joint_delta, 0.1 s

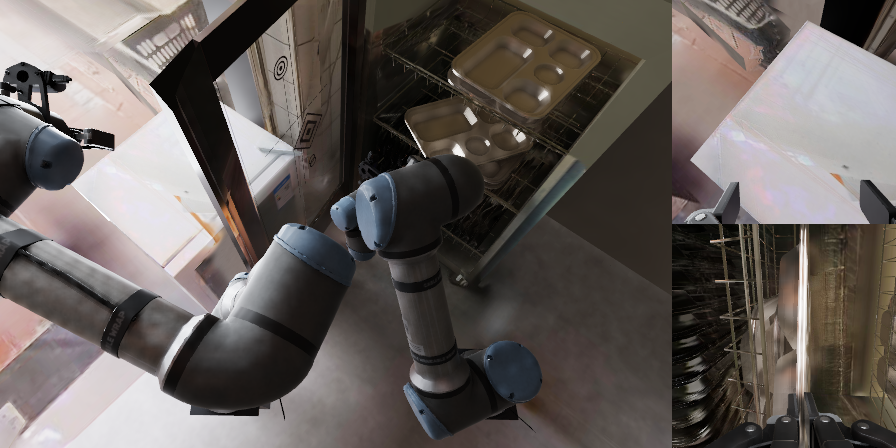R joints 113 -44 116 -226 -161 -66, 556 -201 88, 64 -75 -14, 10 -11 99, 9. L joints -24 -66 -102 -89 63 63, 379 529 369, 49 -1 -87, -1 -100 0, 88. Camera -119 44 994, 47 0 -88, 1 -100 0

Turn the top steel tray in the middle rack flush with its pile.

R443481605309633390491
